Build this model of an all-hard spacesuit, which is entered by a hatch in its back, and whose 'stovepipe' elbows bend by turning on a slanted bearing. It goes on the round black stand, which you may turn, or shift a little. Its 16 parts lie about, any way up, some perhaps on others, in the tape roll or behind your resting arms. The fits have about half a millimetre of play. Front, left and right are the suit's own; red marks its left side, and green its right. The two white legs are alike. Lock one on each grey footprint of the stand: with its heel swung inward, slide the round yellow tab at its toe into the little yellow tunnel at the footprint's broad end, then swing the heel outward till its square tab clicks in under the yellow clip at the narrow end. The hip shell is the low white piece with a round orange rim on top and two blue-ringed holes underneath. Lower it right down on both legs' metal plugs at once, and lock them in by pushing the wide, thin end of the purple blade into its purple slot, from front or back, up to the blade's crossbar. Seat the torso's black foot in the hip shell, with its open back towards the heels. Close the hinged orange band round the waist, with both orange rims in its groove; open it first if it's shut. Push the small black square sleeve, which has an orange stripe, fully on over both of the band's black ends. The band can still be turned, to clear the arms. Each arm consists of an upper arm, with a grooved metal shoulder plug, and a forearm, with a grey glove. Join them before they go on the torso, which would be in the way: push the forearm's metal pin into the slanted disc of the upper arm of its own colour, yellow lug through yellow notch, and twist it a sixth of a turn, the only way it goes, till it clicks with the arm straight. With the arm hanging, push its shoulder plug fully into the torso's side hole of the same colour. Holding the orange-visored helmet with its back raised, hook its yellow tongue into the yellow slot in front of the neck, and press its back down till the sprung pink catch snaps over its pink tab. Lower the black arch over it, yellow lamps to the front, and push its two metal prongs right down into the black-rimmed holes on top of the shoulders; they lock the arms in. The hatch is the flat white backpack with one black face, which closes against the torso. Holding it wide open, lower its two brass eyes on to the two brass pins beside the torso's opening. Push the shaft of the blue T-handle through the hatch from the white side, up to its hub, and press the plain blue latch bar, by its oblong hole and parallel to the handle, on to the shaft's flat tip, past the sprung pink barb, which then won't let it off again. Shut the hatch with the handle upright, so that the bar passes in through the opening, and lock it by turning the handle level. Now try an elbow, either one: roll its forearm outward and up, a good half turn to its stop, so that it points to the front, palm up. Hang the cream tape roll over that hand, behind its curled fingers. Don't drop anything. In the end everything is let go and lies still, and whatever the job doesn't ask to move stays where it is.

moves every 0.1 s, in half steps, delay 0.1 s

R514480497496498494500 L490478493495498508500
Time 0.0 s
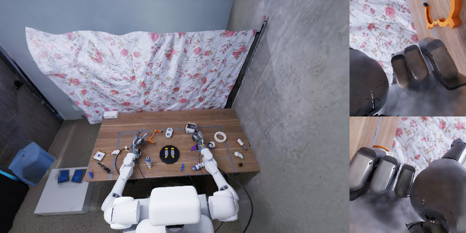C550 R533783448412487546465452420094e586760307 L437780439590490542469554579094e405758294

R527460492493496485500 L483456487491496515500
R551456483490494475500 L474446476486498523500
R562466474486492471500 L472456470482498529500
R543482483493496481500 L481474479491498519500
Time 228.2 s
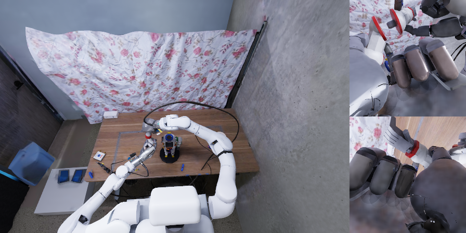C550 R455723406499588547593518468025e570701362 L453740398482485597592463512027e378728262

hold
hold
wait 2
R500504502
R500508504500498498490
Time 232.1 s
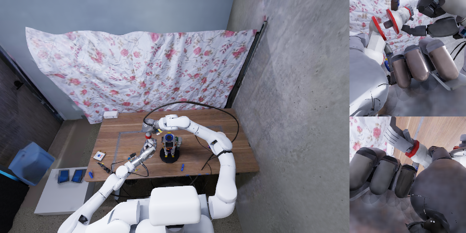C550 R455725407500588547594517469025e570701362 L453740398482485597592463512027e378728262

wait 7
R498504500
R498510500
R498512500
R498512500
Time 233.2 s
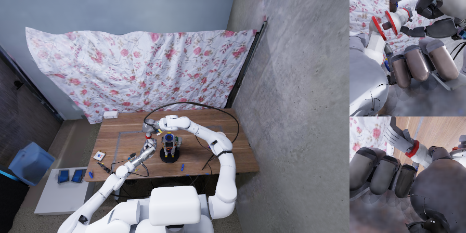C550 R455726407499588547593517469025e570702362 L453740398482485597592463512027e378728262

R498508500
R498508500
R498512500
R498516500
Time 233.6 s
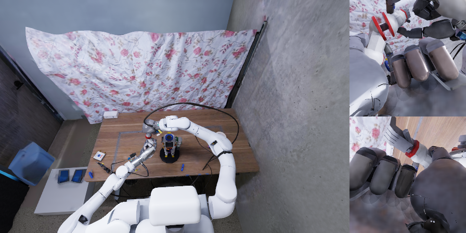C550 R455728407499588547593518469025e570703362 L453740398482485597592463512027e378728262

R498518500
R498518500
R498514500
R500508500
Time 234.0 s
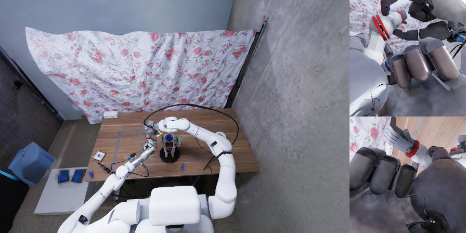C550 R454730407499588547593517469025e570704361 L453740398482485597592463512027e378728262

R500504500
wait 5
R500502500504490496490 L500498500500506500490
R498500500506480496490 L498500498498510500490
R496496502504478498490 L496496500500512500490
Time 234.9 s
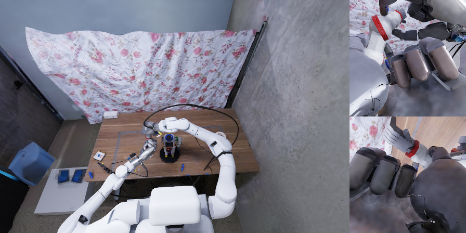C550 R454731407497587549596517476025e570703361 L453741397485486598592463509027e377727262

R498496504504478500490 L496494500500512500490
R498496504504476500490 L496494502500512502490
R498494504504476500490 L496494502500512502490
R496494506504478500490 L496494502500512500490
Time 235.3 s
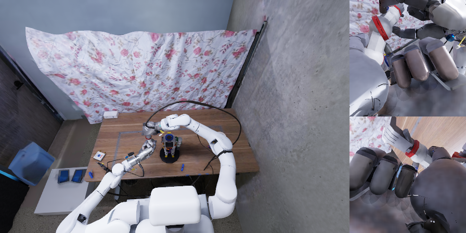C550 R453731407488586550598517494025e569700362 L452741397494487599593463501027e377726263

R496494504504478500490 L496494502500512500490
R498494504504478500490 L498494504500512502490e501506508
R498494504504478500490 L498492504500510502490e501508508
R496492504502478500490 L496490504500510500490
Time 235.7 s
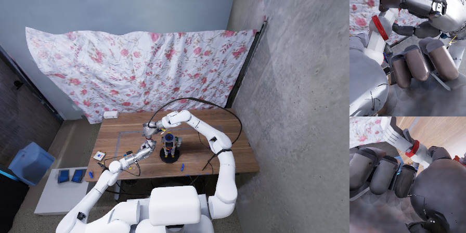C550 R452731407480584550598517511025e567697363 L452741397502489599593463494027e376725265

R496492504502476498490 L496490502500512500490
R496492504504478500490 L496490504500512500490
R496492504504478500490 L496492504500512500490
R498494502504478500490e488452503 L498492504500512500490e501506516
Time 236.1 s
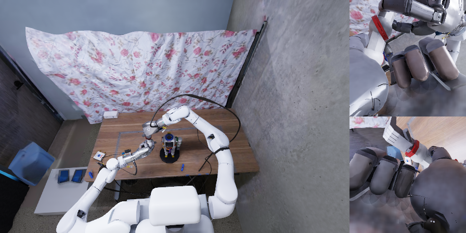C550 R451731407471583548594517528025e563692364 L452741397511490599592463487027e376725267

R498492502504478500490e490444501 L498492504502512500490e501506516
R500494502502488498490 L498492502502506498490
R500496502 L498494502
L500496502
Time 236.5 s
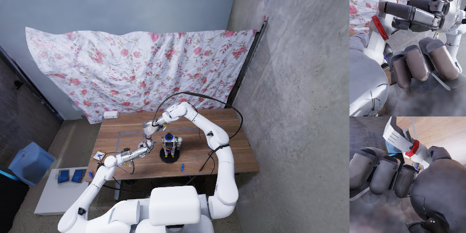C550 R451730407467582546591517537025e561686364 L451740397515490598591462482027e376726269

hold
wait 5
R500500500500500500514
R500502500502500500507
R502498502502500500520
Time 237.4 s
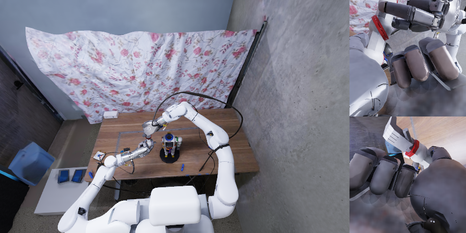C550 R451730407467582546592516537029e561685364 L451739397515489598591462482027e376726269

R500492504500500500515e506474498
R504478498500500500507e510464497
R512468499
R510462495
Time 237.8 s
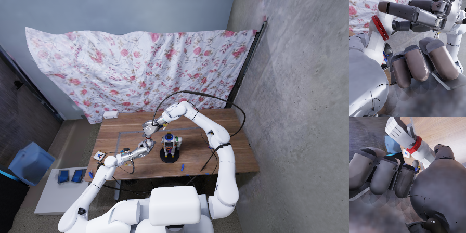C550 R452727406467583546592516537042e562681363 L451739397515489598591462482027e376726269

R509462489
R507458488e517464493
R509458491e517458491
R508476501
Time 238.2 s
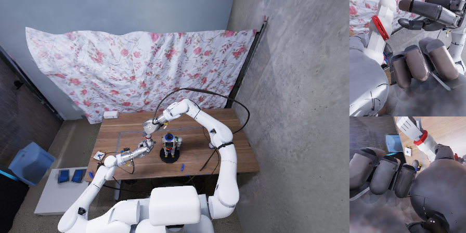C550 R453720403467583545591516537042e564677363 L451739397515489598591462482027e376726269

R504490502
hold
R498496500
R498496500
R498496500
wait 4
R504476496495502512500 L504500500501496490490
R511454493491506519500 L508500501501490480490
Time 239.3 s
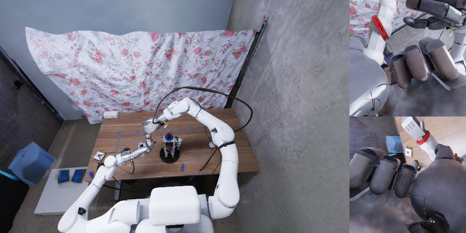C550 R454716403463582545591521536042e569676362 L451740397512489599590459484027e377729268

R516458501486510527500 L514502497502488474490
R514472505484510529500 L516500497502488474490
R512486507482512529500e555544490 L516500497502488474490
R510488507480514529500 L516498497502488474490
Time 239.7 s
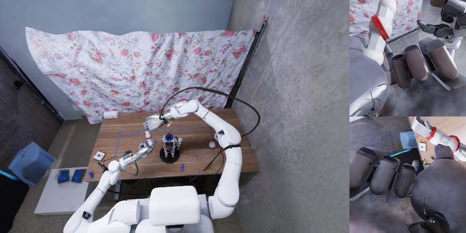C550 R455708403451578540587541527042e577681361 L453740398502486599583446491027e381735265

R510494507478514527500 L512498497501494484490
R509498509478516527500 L508498499500498494490
R510498507476516524500 L502494500
R510502507476516522500 L502494498
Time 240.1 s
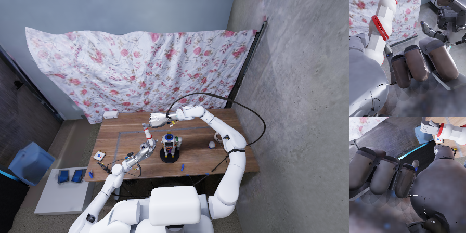C550 R457705405440573534579560510042e586690358 L454740397498486599580440494027e384739264

R507502509474518522500 L502496498
R508504507473518520500 L502496500
R508508507473518518500
R506508504473518516500
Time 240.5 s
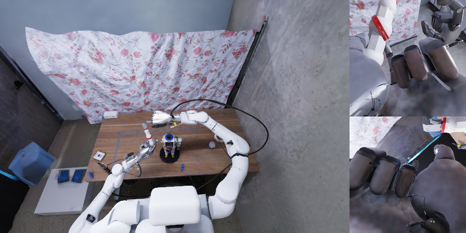C550 R458703407433569529568572487042e592698354 L454740397498486599580440494027e384739264

R506510504471516516500
R506508504471516514500
R506512506469516512500
R506510502469516512500
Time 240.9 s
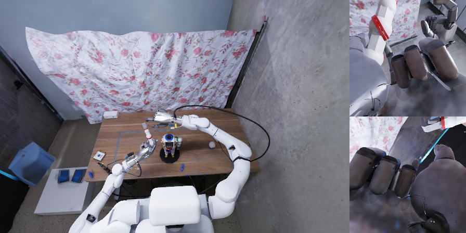C550 R459703408429567523557574464042e596704350 L454740397498486599580440493027e384739264

R506512504469516510500
R506512502467516510500
R504512504467516510500
R504514502467514508500
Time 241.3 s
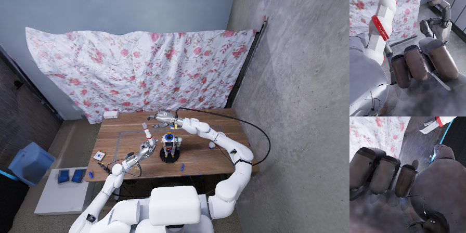C550 R460704410426565516546566441042e599708347 L454740397498486599580440493027e384739264

R504516502466512506500
R504514504466512506500
R504512504468512504500
R504514504466512504500
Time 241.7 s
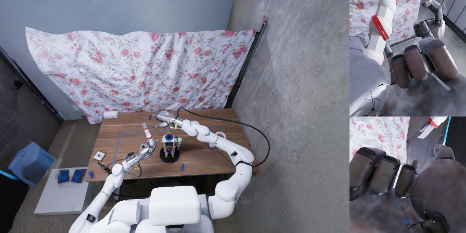C550 R461707411424565506537550422042e600710346 L454740397498486599580440493027e384739264

R504514504466510504500e496516498
R504514504466510502500e494516500
R502512504464508502500
R502512504466506502500
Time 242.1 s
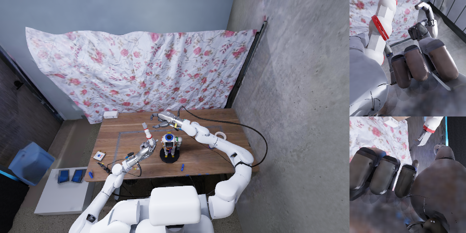C550 R462710412423564494530528409042e599712346 L454740397498486599580440493027e384739264

R504514506466506502500
R503514508464508500500
R503514510464506500500
R501512510466504500500
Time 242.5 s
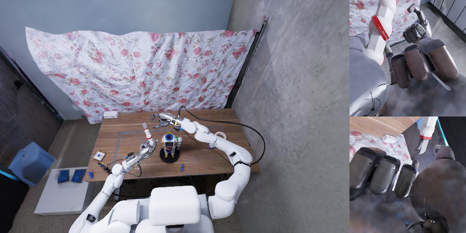C550 R462713412423560480526502404042e597712347 L454740397498486599580440493027e384739264

R503516512466504500500
R503516510464504500500
R503516510464504498500
R503516512466502498500
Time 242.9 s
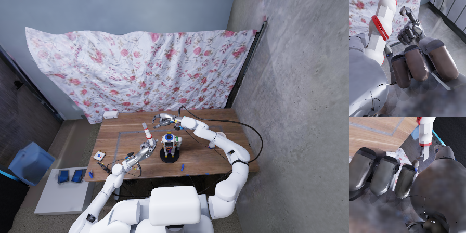C550 R463718413423554466524476406042e594711350 L454740397498486599580440493027e384739264

R501516512464500500500
R501520512464500498500
R499520510464500498500
R497522508464498498500
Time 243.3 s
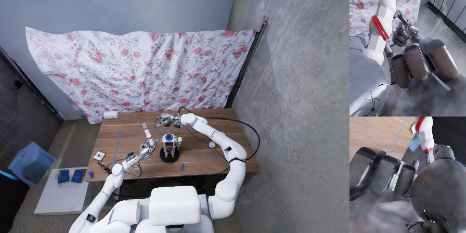C550 R464721414424544453524452416042e589709353 L454740397498486599580440493027e384739264

R494526506464496498500
R492528503462496497500
R486524497474498498500
R486518495486500499500
